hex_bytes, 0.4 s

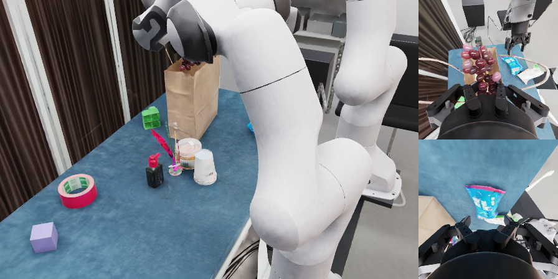R 205 660 1240, -17 82 -55, 96 0 -29, 85. L -64 490 1185, 32 86 39, 80 -3 -60, 32. Camera 764, -1 57 82, 100 2 0

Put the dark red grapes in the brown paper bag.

80080080080080080000080580E7F580A7FF806268
